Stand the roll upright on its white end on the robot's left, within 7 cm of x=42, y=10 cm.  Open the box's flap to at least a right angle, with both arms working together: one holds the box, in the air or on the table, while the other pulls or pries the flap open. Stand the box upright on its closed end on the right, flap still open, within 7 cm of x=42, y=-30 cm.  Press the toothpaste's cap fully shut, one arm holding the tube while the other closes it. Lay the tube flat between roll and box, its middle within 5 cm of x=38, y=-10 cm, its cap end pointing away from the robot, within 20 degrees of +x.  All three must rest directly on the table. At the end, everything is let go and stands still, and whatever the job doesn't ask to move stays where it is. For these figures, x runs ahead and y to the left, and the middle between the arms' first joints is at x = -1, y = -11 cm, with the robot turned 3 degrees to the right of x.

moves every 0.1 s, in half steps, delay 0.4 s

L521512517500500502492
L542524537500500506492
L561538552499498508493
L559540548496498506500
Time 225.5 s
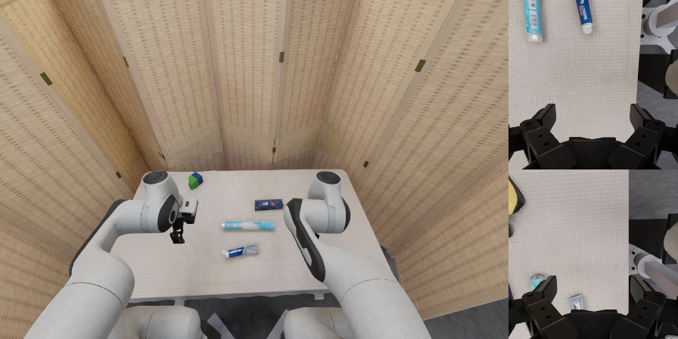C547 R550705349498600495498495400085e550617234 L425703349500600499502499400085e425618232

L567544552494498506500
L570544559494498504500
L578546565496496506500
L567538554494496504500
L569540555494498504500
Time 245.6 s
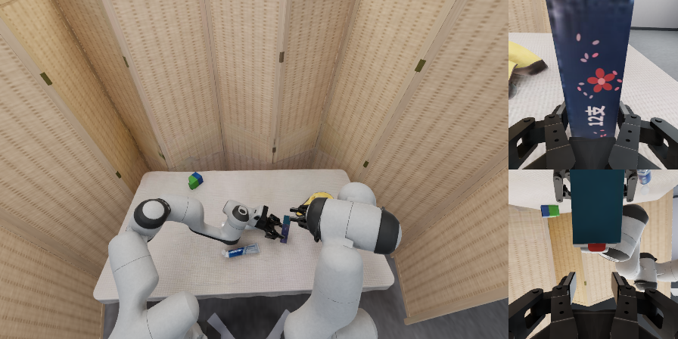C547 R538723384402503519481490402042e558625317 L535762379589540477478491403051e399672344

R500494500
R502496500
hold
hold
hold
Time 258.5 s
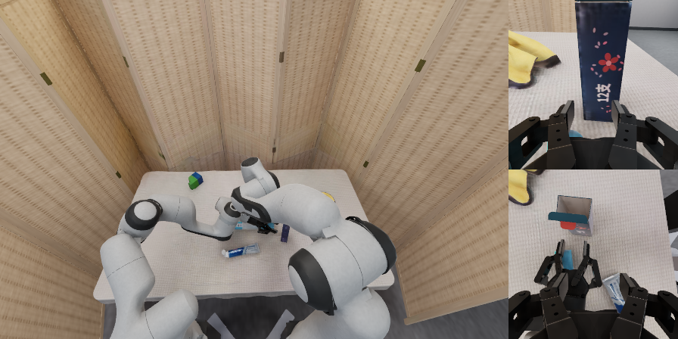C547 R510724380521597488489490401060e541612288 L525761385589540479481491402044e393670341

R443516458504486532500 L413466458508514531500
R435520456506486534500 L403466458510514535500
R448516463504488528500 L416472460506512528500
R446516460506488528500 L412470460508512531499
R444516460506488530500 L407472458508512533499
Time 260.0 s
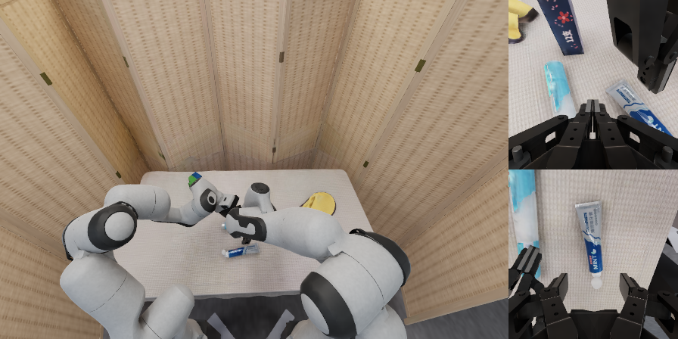C547 R481735360476597491515495401060e544610279 L482746382561577480467501405001e397628312

R486564499506498506500 L417496456504510530499
R490560505 L429500457504508526499
R491558507 L439502458503508522499
R493552508 L444504460501506520499
R493546508 L450510461499504520499
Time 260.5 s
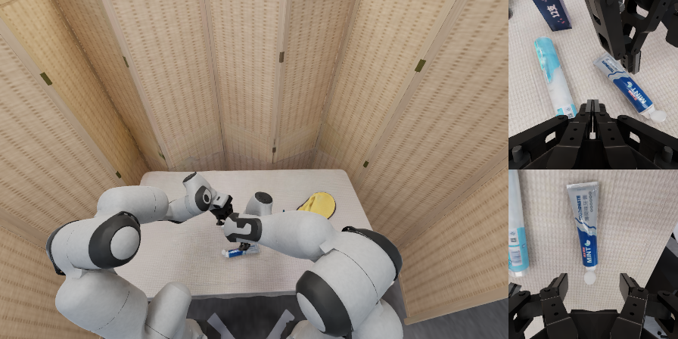C547 R477742356468594491518497402060e542610281 L468741380547587484462503407001e407617300

R493538508 L454514463497504520499e667490457
R493534510 L456518467499502522499
R493530510 L462514471499502520499
R491530511 L470510474499502516499
R491530511 L472510472499502512499
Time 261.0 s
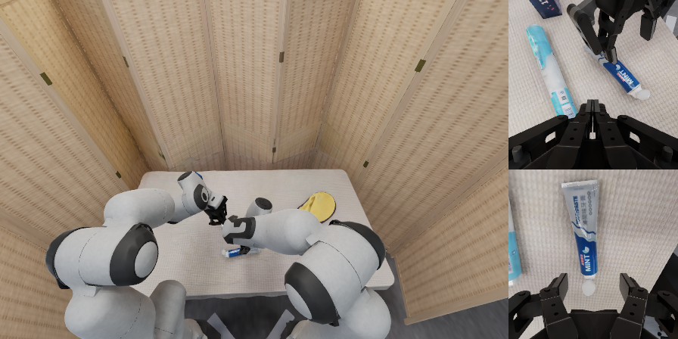C547 R477749355467594491518497402060e537612286 L460738378540591486458504409001e421612291

R491528511 L478510472498500506499
R491522513 L484512473
R491518513 L490512473
R491514515 L494512474
R491514515 L496512472
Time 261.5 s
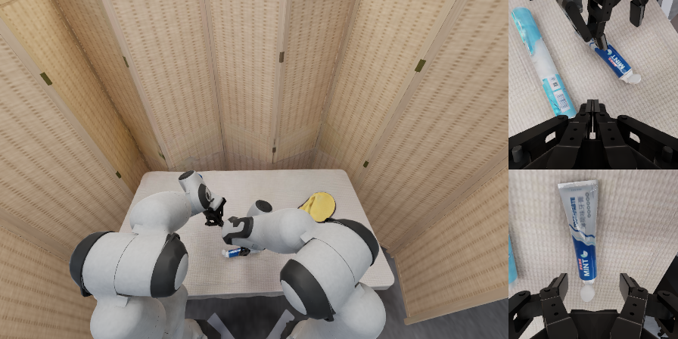C547 R477752355467594491518497402060e536613287 L455738377531594487456502410001e436612287

R491514513 L496512472
R493514512 L496512476
R495512508 L495508484
R498506506 L496504494
hold
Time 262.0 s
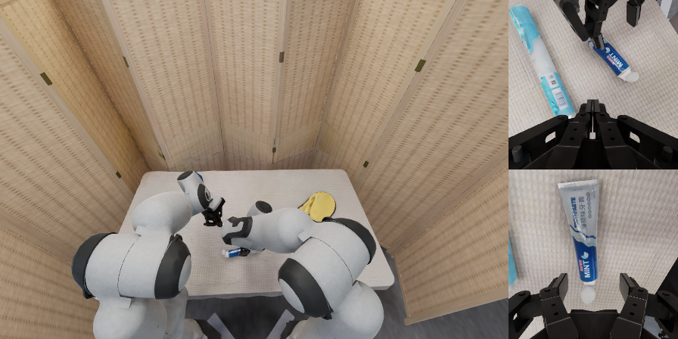C547 R476754355466594492518498402060e535613288 L453738377531594487456501410001e438612286

hold
R500494498
R502494498 L504500502
R502496496 L504500502
R502496496 L504500502
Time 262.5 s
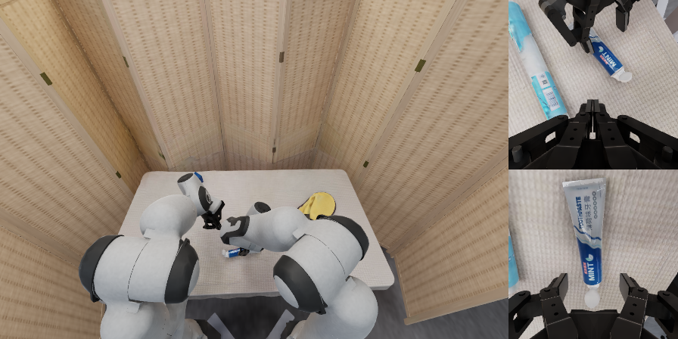C547 R476756357467594493518499402060e532614290 L452740374529595486457499410001e442612285

R502496496 L504500502
R502496496 L504500502
R502496496 L504500502
R502496496 L504500502
R494520500500496500500 L490498495498492494499
R486544503500494500500 L475498488497482490499
R480566503500494498500 L459498483497474488499
R478584505498494496500 L447500476497472488499
R475588508498496496500 L459500479498480494499
R475586512 L477500484498490502499
R477570515 L493498489500498506499
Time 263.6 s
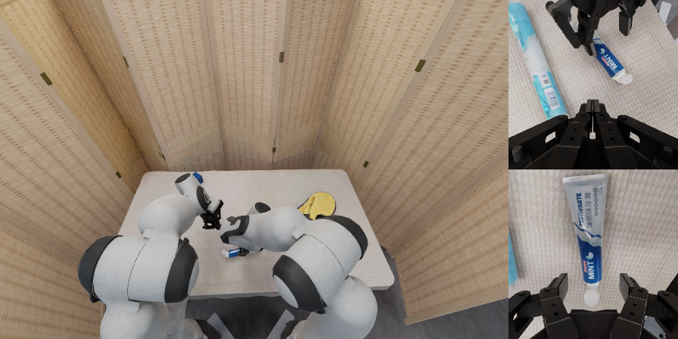C547 R475757356465593493520500402060e531615291 L451739374533593486461500408001e442612285

R481556515 L500498494501500508499
R487538515498500498489 L500498494501500508499
R491524515500500500489 L496498494501500508499
R495516516500502500489 L492498493501498508499
R495512514 L490500495502498506499
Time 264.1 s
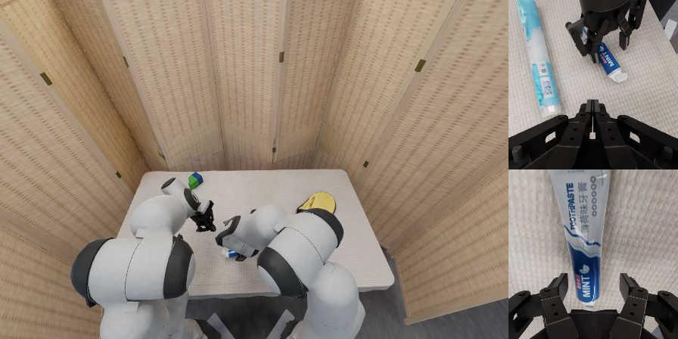C547 R471768355467594492522500402060e524619298 L446739372541591488471500404001e440612285

R495512512 L492500495
R495512512 L496500496
R497512510
R497512508
R500508506
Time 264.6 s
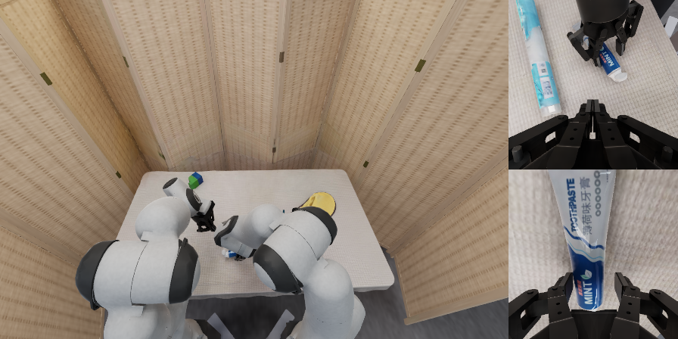C547 R471771355467594492522500402049e521621301 L446739371538592489471501404001e443612283

R500504502
hold
hold
R500496498500498500460
R500496498500498500460
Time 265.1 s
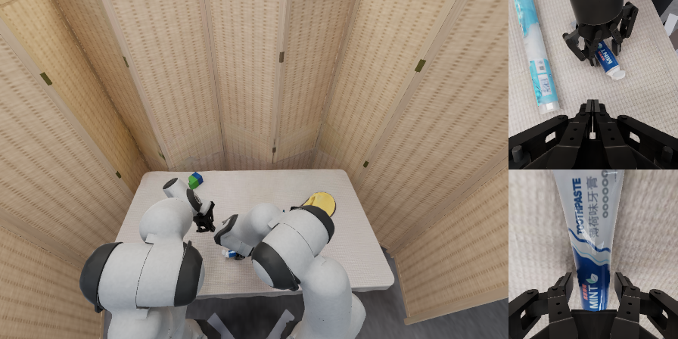C547 R470773357467594492521499402049e521622302 L445739371537592489471500404001e445613282

R500496498500498500460
R500496498500500500466
R502496498500500500473
R502496498500500500473
R502496498500500500473
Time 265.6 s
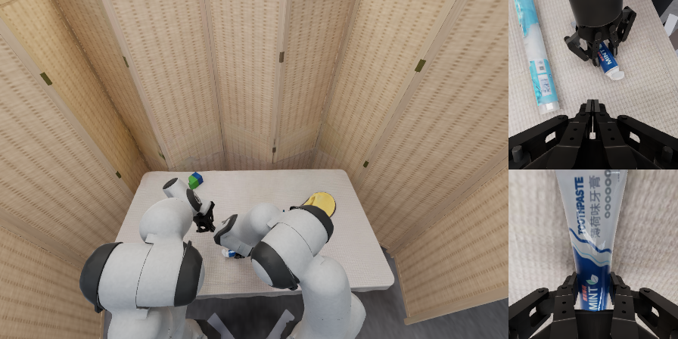C547 R470773357467594492521499402031e520623303 L445739371537592489471500404001e445613282

R502496498
R502496498
R502496498 L498500504
R502496498 L498500504
R500472498 L498500504
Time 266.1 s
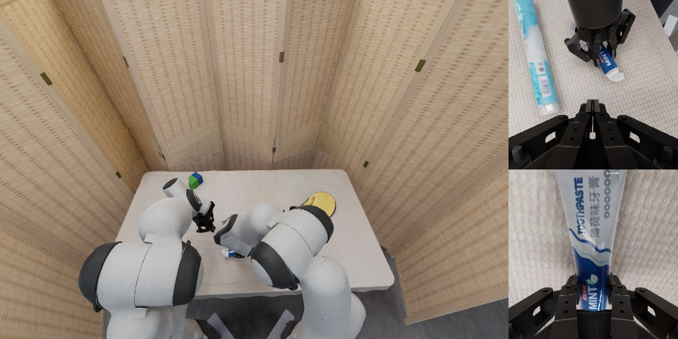C547 R470773357467594492521499402028e520623303 L446739371538592489471500404001e444613282

R500446500 L496500504
R491438507500514500490 L496500504
R485438511498528500490 L496500504
R479450513496538500490 L498500504
R475466516496544500490
R475478520498544498490
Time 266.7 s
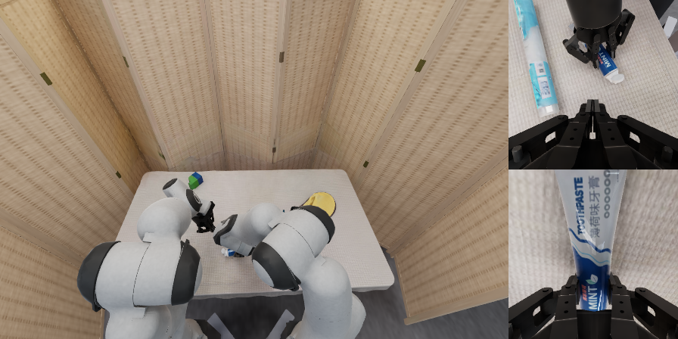C547 R469770358467594493522501402028e521622302 L446739371538592489471500404001e444612283

R474486522498542498490
R476488524498536498490
R481492521498526498490
R484494523500522498490
R486496523500522498490
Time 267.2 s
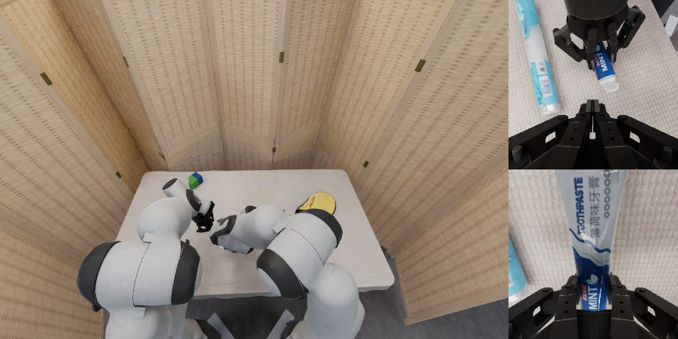C547 R465762361465594500499500400028e523619297 L446739371538592489471501404001e444612283

R484496523500522498490
R482498523500522498490
R480498523500522498490
R485500521500518498490
R489504517500512498490
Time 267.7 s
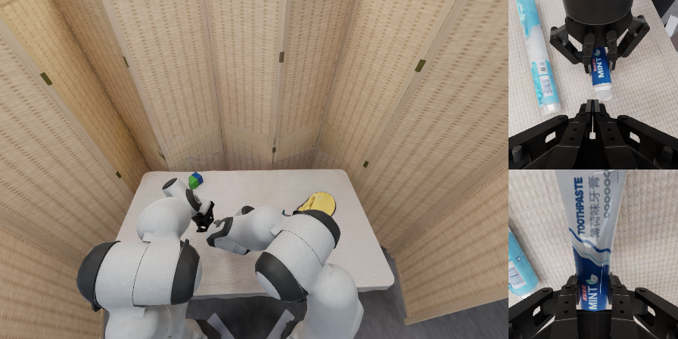C547 R462760363466594504485499401028e522619296 L446739371538592489472501404001e443612283

R493508516500508496490
R495508514500506496490
R495508514500506496490
R493510512
R493510510
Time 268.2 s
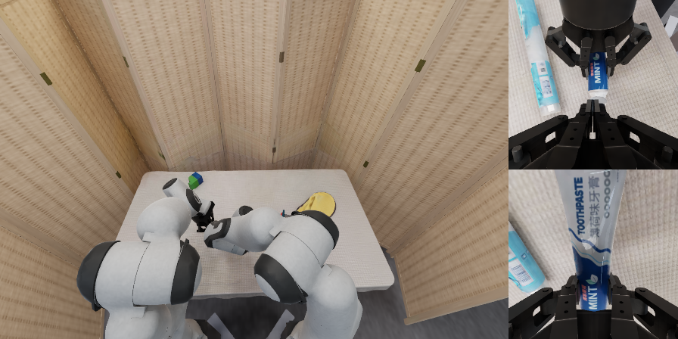C547 R460759365466594508476499403028e522619296 L446739371538592489471501404001e443612283

R493510508
R498508506
R500504504
hold
R502496500
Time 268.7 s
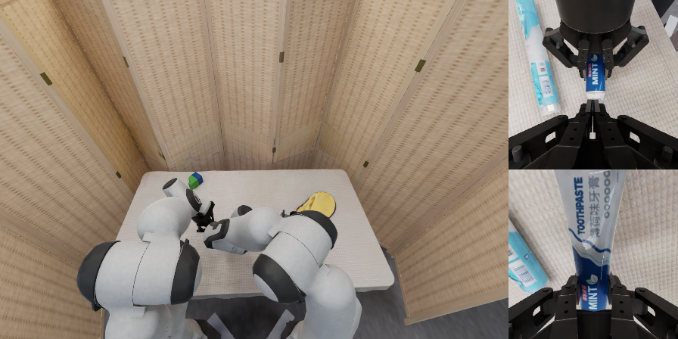C547 R460759366467594508473499404028e521620296 L446739371538592489471501404001e443612283

R500494498
R500494496
R500496496
R500496496
R500496496
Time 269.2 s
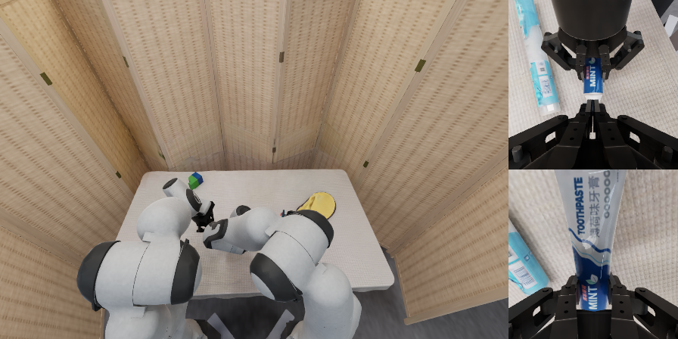C547 R459760367468594509473500404028e519621297 L446739371538592489471501404001e443612283

R500496496
R500496496
R500496496 L510516499
R500496496 L520534497
R500496496 L518550497
R500496496 L514558495
R502496496 L496554498496498494499
R502498496 L482548501497498490499
R500496498 L480542505497496486499
R500496498 L482542503497496482499
L486546497497496486499
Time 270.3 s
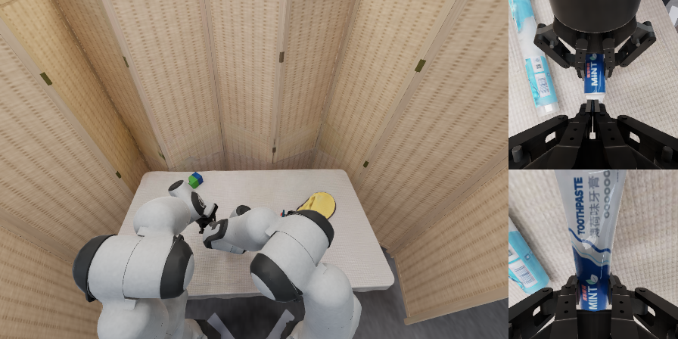C547 R459760367468594509473500404028e519620297 L446745372532594489470499405001e436612286

L494546496497496492499
R502504496 L502534494
R502504496 L511530491
R502504498 L513528491
L509524491
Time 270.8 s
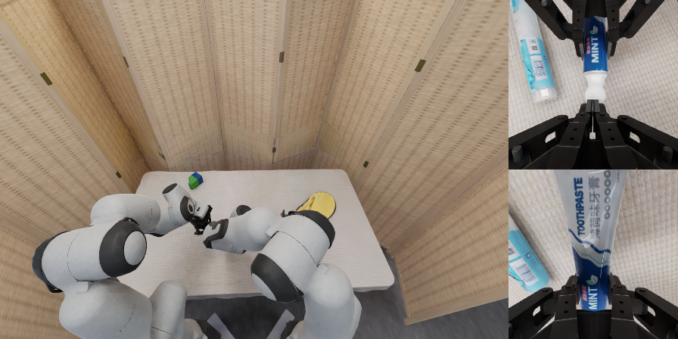C547 R459759367468594509473500404028e520620297 L439752374537592490470501405001e410614293

L513522487
L515520485
L513518485
L515516483
L519516481
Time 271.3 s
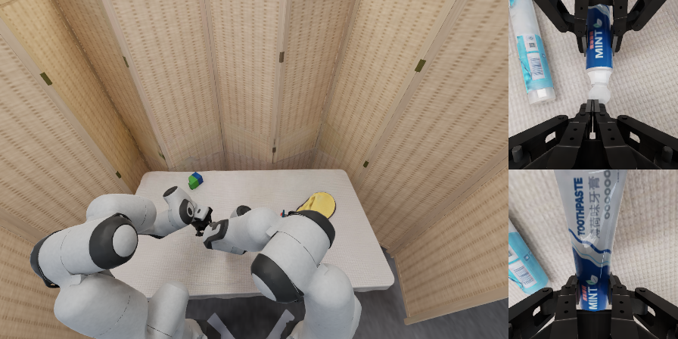C547 R460760367468594509473500404028e520620296 L441756375538592490471501404001e404617297

R496498502 L517516481
R496498502 L515514481
R494498502 L513514481
R494498500 L513514481
R494498500 L513514481
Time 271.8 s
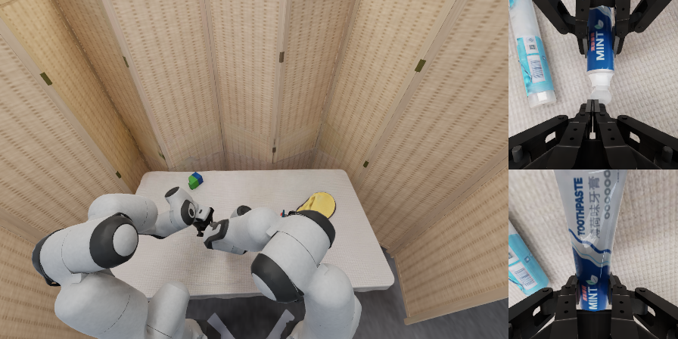C547 R460760367468594509473500404028e520620297 L442756375538592490471502404001e404617298

R494498502 L513514481
R496498502 L513512483
R496498504 L511508487
R498498504 L505504492
R496496506 L502502494
R496496506 L502502494
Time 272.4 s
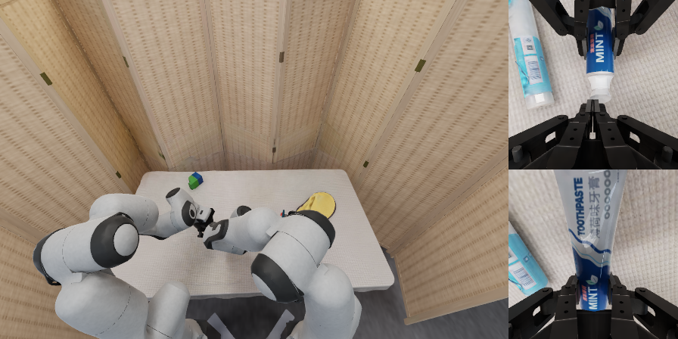C547 R460760366468594509473499404028e520620297 L443757373537592490471501404001e404617298

R496496506 L502502494
R496496506 L502502494
R496496506 L502502494
R496496506 L502502494
R496496506 L502500494
R496496506 L502500494
R496496506 L502500496
R496496506 L502500496
R496496506 L482492503
R498496506502504502490 L461484509500500502499
R506498506502518502490 L441472518501498508540
R516502503500532500490 L422460525501496516540
R528510498500546498490 L407446536504494528540
R541518487498554498490 L397434545507490541540
R550526477496556496490 L388426551509488549540
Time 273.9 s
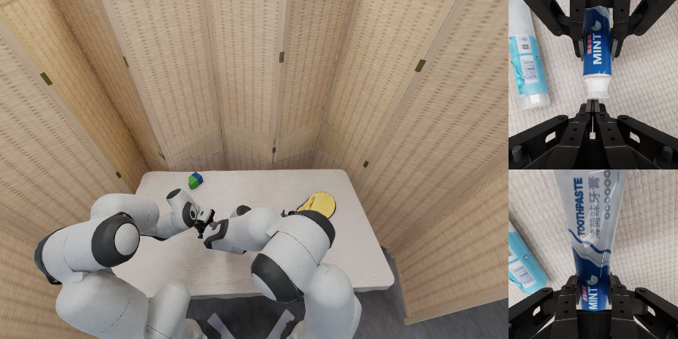C547 R459759367467594509472499404028e520620296 L442758373537592489473500404002e405617298

R560532472496558494490 L385422549508488555527
R566534470495558492490 L407436538505492544515
R568532472497560492490 L432450526504496530500
R568532474497558492490 L455464519503498518500
R568530478497556492490 L465474514501498512500
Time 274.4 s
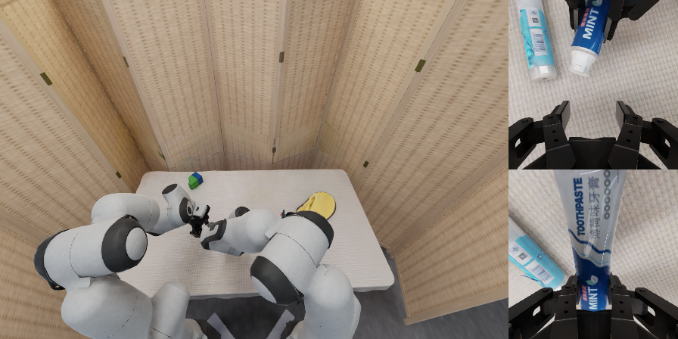C547 R458757371468593519448499415028e519620295 L432753377527596492478498402060e411615295

R570532479497556490490 L469478514501498510500
R569532483499556490490 L469478514501500510500
R569534485499556490490 L471478512501500508500
R569534485501556488490 L475482510501500508500
R569536487501554488490 L482488505
